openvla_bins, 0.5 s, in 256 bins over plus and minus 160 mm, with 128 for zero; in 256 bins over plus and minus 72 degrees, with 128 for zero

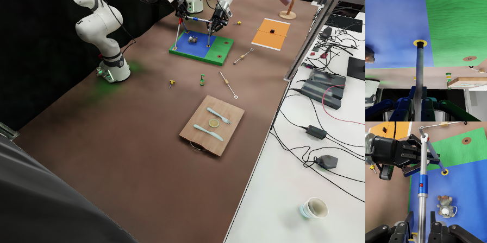R 32 -721 1251, 58 34 74, -36 92 -15, 28. L 193 -621 1293, -42 91 1, 87 40 -30, 12. Camera 845, -2 -56 -83

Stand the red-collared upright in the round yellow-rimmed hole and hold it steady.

116 122 110 126 126 126 85 128 128 128 128 128 128 0
